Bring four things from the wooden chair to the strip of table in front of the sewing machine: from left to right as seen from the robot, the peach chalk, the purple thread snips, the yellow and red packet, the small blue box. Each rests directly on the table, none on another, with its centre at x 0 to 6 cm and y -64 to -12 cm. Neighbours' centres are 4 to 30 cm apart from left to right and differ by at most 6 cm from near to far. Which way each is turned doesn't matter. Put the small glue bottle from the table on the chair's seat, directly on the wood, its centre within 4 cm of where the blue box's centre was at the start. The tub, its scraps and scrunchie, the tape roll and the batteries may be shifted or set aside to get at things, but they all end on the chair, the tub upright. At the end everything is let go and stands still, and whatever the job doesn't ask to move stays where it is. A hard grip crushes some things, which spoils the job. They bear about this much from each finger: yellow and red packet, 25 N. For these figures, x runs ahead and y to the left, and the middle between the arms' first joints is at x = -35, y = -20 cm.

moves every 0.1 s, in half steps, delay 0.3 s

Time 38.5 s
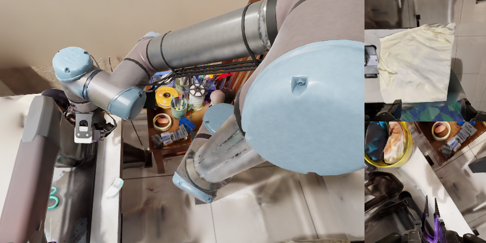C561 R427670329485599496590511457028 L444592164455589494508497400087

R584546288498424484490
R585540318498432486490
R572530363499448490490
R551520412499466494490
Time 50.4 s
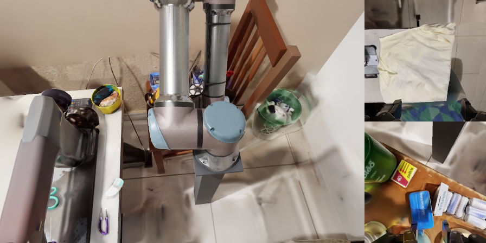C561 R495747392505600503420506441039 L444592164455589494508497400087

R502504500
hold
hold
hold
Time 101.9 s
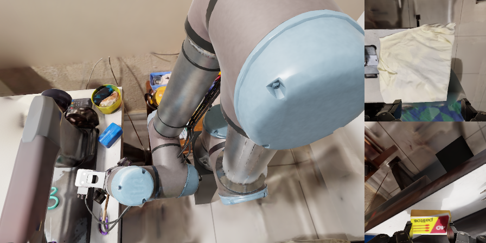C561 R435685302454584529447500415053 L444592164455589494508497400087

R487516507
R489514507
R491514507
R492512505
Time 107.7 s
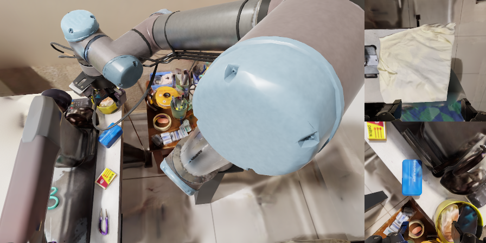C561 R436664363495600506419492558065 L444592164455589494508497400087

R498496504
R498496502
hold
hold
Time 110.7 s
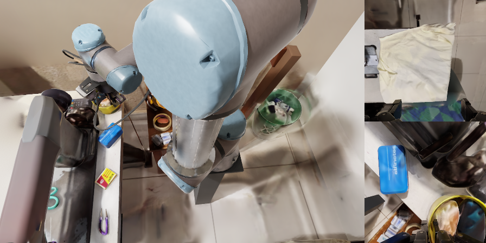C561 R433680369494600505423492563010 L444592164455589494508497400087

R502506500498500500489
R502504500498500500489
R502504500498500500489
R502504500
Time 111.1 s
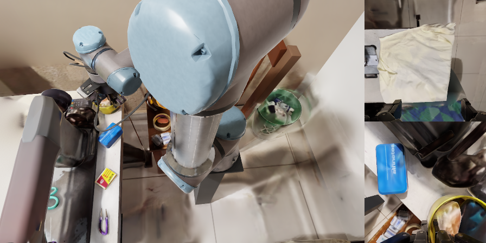C561 R433681369494600505423492563010 L444592164455589494508497400087

R502504498500500498492
R502502498500500498492
R502502498500500498492
hold
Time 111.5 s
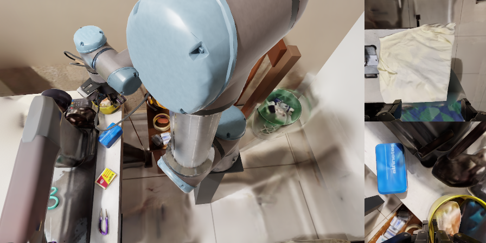C561 R433682369494600504423493563008 L444592164455589494508497400087

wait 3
R502490498
R502478498
R508468499
R512460501
R510464503
R519466506
R525468505
R529466507
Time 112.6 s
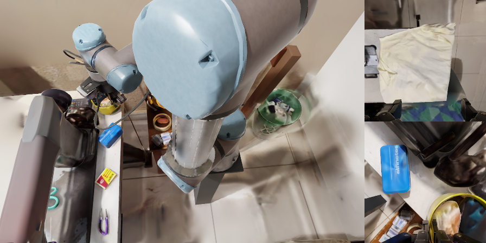C561 R434679369495600504422494563007 L444592164455589494508497400087

R535466504
R533470505
R535472504
R537474504
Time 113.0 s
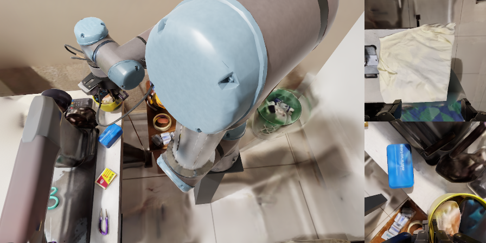C561 R436676369495600504422494563007 L444592164455589494508497400087

R539474504
R541472504
R541472504
R541472504
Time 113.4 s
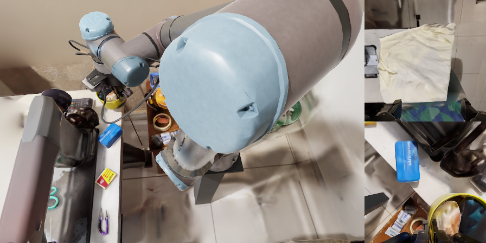C561 R441672370495600504422494563007 L444592164455589494508497400087

R541472504
R532478503
R522484502
R512490501
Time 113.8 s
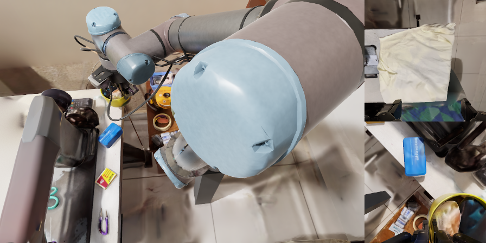C561 R446669370495600504422494563007 L444592164455589494508497400087

R506494501
R502496502
hold
hold
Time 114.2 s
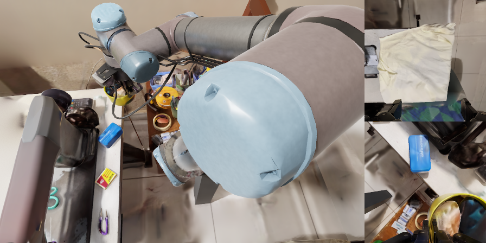C561 R449667371495600504422494563007 L444592164455589494508497400087

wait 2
R501504506500504500493
R504518520500514500493
R512538541500532500493
R525564564500550500493
R543592584498570500493
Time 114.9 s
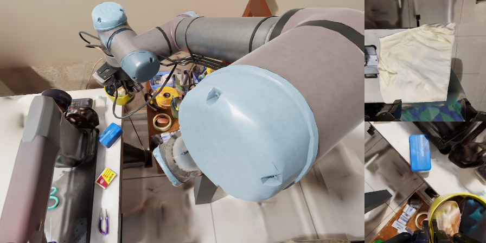C561 R449667371495600504423493563007 L444592164455589494508497400087

R561616600498590500493
R582634608498606498493
R602648608498620498493
R621656599498630498493
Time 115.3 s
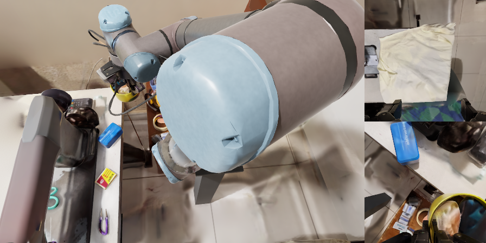C561 R452674378496600505436493576007 L444592164455589494508497400087

R638658584500638498493
R650654564500644500493
R656646543500644500493
R653632522500642500493
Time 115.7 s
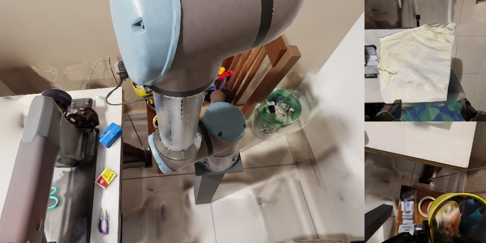C561 R463691391499600505478494597007 L444592164455589494508497400087

R647616504500636500493
R633600488502628498493
R618582479502616498493
R600564473502600498493
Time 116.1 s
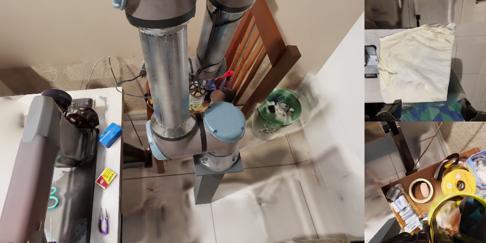C561 R481708398502600505537494593007 L444592164455589494508497400087

R580548473502582500493
R556532478500560500493
R534520484500538500493
R519512490500522500493
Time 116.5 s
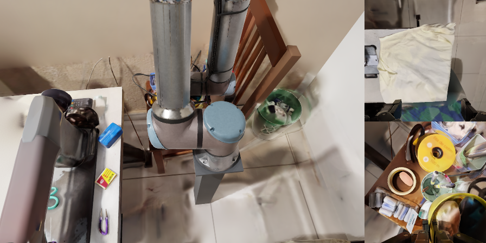C561 R496719397505600504577493564007 L444592164455589494508497400087

R509506493500510500493
R506504495
R504502498
hold
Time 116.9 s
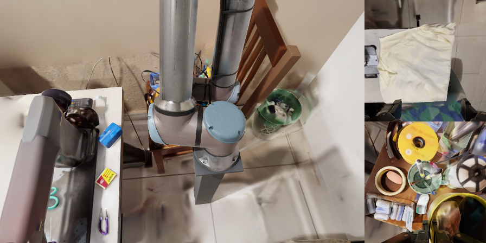C561 R501722395506600503588493548007 L444592164455589494508497400087

hold
hold
hold
hold
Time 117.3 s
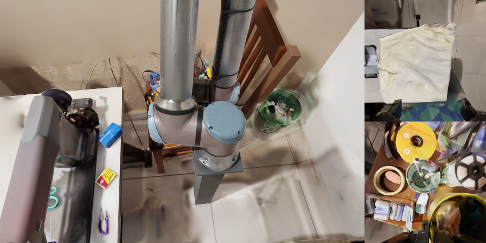C561 R502722394506600503588493546007 L444592164455589494508497400087

R500512502
R502524502
R504534504
R505542508
R507542507
R507544507
R507546507
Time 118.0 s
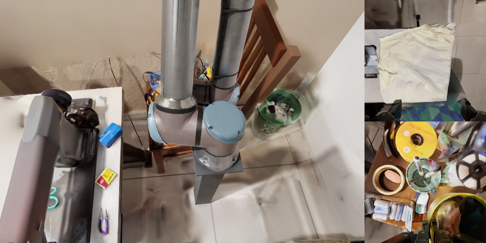C561 R502725394506600503588493547007 L444592164455589494508497400087

R507546507
R507548507
R507546507
R507546507
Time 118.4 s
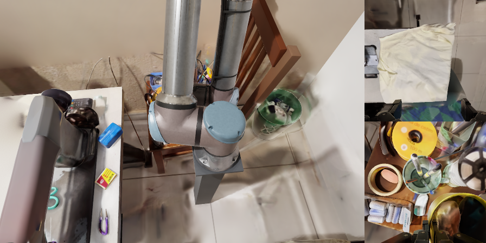C561 R503730395506600503588493547007 L444592164455589494508497400087

R507546507
R507548507
R507548507
R507550507
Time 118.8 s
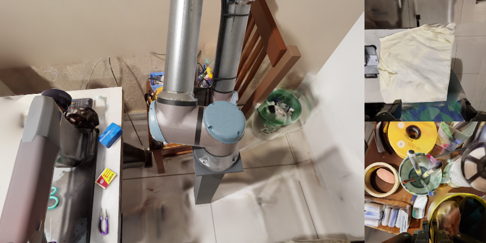C561 R504736395506600503588493547007 L444592164455589494508497400087

R507550507
R507540507
R507540505
R505542506
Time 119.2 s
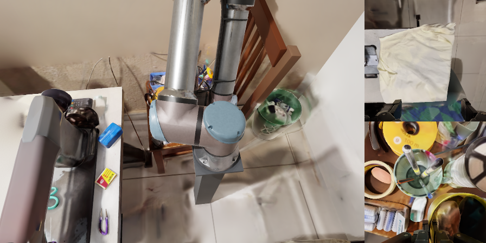C561 R505741396506600503588493547007 L444592164455589494508497400087

R505542506
R505546506
R502548504
R502548504
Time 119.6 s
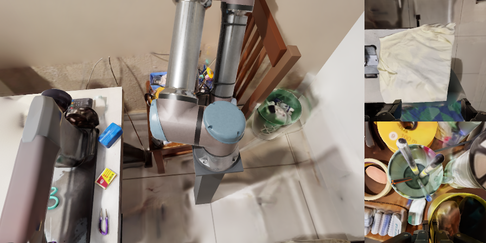C561 R505746397506600503588493547007 L444592164455589494508497400087

R500550502
R500550502
R500542502
R500536502
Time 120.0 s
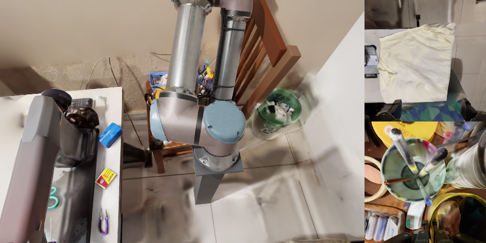C561 R506752397506600503588493547007 L444592164455589494508497400087

R500530502
R500524502
R500518502
R500512502
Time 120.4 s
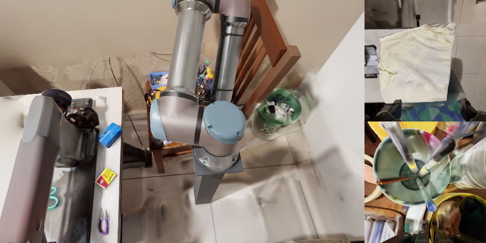C561 R506757397506600503588493547007 L444592164455589494508497400087

R500508502
R500506502500502500514
R500504502500502500506
R500502502500502500506
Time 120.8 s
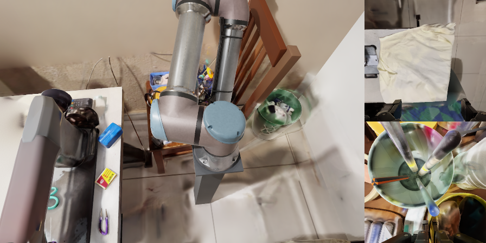C561 R506759397506600503588493547007 L444592164455589494508497400087

R500500502500500500506
hold
hold
hold
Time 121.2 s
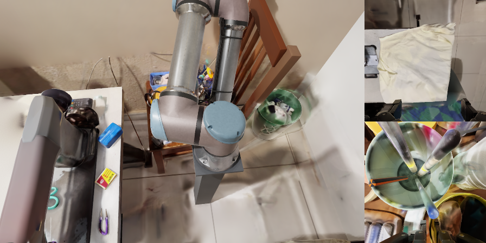C561 R506760397506600503588493546014 L444592164455589494508497400087

hold
hold
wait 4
R498498496
R496498496
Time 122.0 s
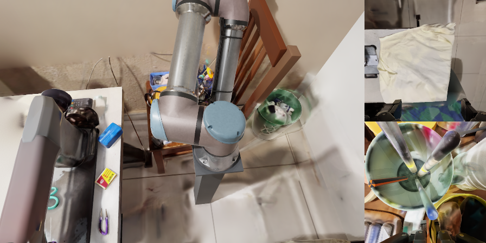C561 R506760397506600503588493547013 L444592164455589494508497400087

R494486497
R494474497
R494464497
R496466496
R492462497
R487462495
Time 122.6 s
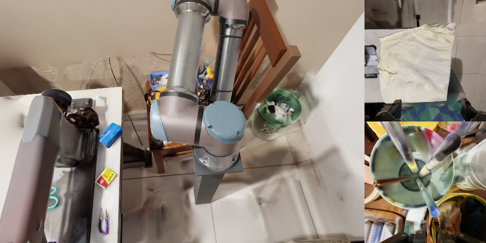C561 R505758397506600503588493547013 L444592164455589494508497400087

R483460496
R481460496
R475466495500488500500
R471470493500476502500
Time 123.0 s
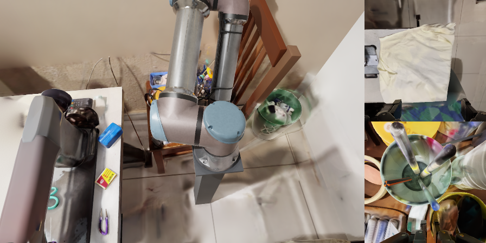C561 R504754397506600503588493547013 L444592164455589494508497400087

R465476492498464502500
R461480490498456504500
R459482490498452504500
R459482490498448504500
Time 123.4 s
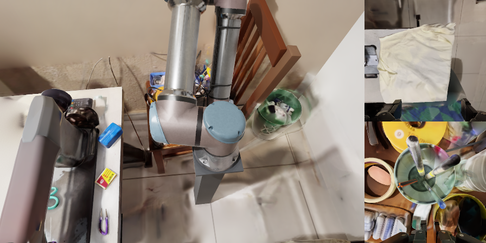C561 R502749396506600503586493550013 L444592164455589494508497400087

R459486490498444504500
R459490490498442504500
R469494493498454504500
R471496493498454504500
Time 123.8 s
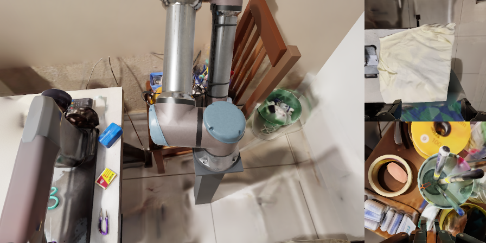C561 R497747395503600504575495566013 L444592164455589494508497400087

R473498493498456504500
R473498493498460504500
R473498493498460504500
R475498495498462504500
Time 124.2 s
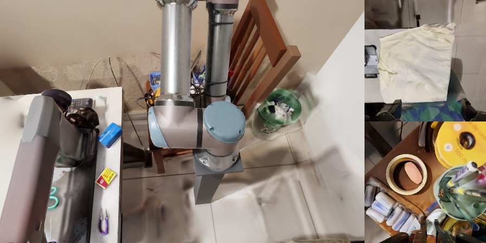C561 R493746394501600504559497581013 L444592164455589494508497400087

R475498495498464502500
R479498496498466502500
R480500498498468502527
R482500498500472502527
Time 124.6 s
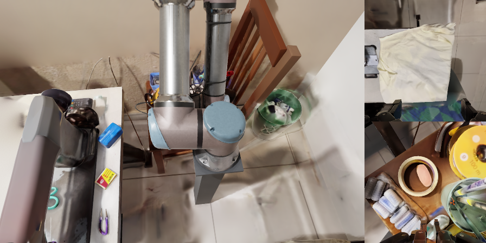C561 R490746393499600503547498588013 L444592164455589494508497400087

R484500498500474502527
R484500500500476502527
R486500500500478502516
R488500499500480502500
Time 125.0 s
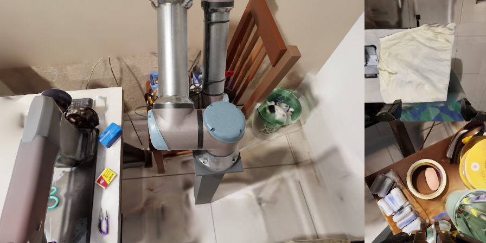C561 R487745393498600502532499595019 L444592164455589494508497400087

R490500499500484502500
R490500499500486502500
R490500501500488502500
R490500501500488502500
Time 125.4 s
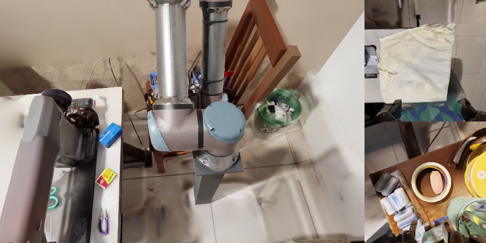C561 R486745392497600502523499597040 L444592164455589494508497400087

R490500501500486500500
R492500501500486500500
R492500501498486500500
R492500499498486500500
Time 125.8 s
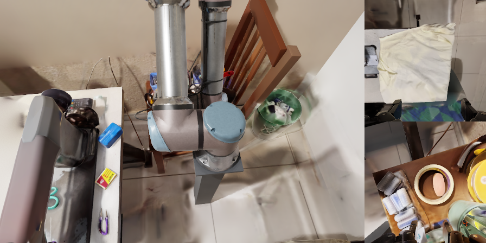C561 R485745392496600501518499598040 L444592164455589494508497400087

R492500499498486502500
R490500499500486502500
R490500501500488502500
R492500501500490502500
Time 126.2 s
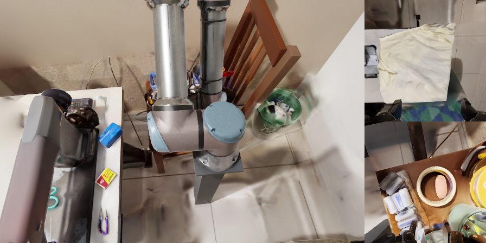C561 R484745392496600501512500599040 L444592164455589494508497400087

R494500503500494500500
hold
hold
hold
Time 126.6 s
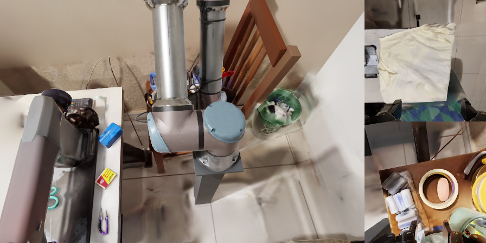C561 R483745391495600500508500600040 L444592164455589494508497400087

hold
hold
hold
hold
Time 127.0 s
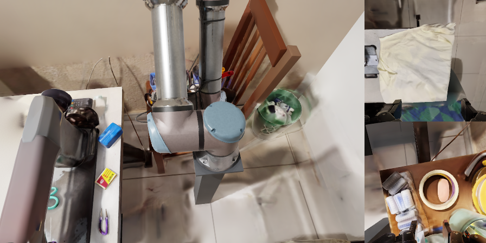C561 R482745392495600500506500600040 L444592164455589494508497400087

hold
R492508503
R485516506500500498500
R477524509
R471530509500498496500
R469532511
R467532514499498494500
R467532514
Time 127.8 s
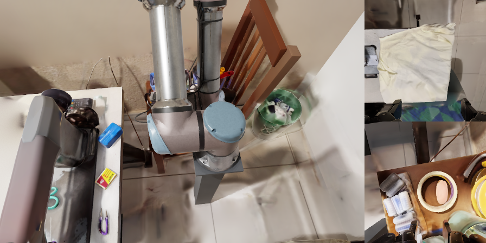C561 R481746393496600500506500600040 L444592164455589494508497400087

R467532514
R467534512
R469534511500498496500
R469536511
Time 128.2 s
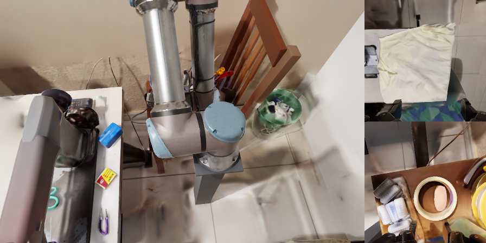C561 R477750395498600500505500600040 L444592164455589494508497400087

R469538511
R469538511
R475532509
R479534506
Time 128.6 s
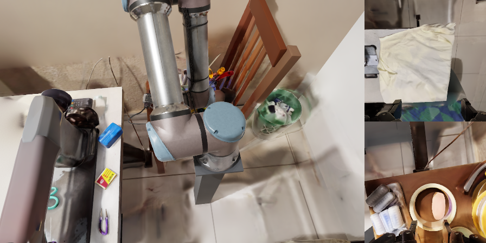C561 R473754396499600500505500600040 L444592164455589494508497400087

R483534506
R485536506
R488530503
R492530501
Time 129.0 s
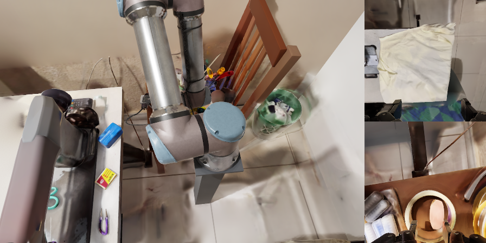C561 R470758398499600501504499600040 L444592164455589494508497400087

R496530498
R498530498
R498528498
R500528498
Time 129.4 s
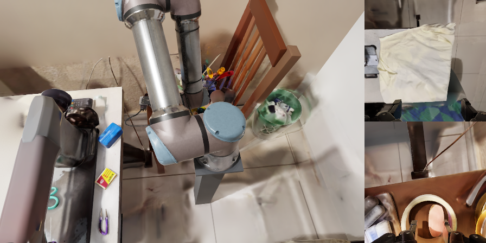C561 R468762399500600500504500600040 L444592164455589494508497400087

R500526498
R500520498
R500516498
R500514498
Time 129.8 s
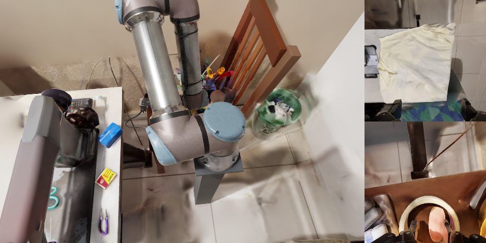C561 R468765399500600500504500600040 L444592164455589494508497400087

R504510498
R508506497
R512504497
R514502497
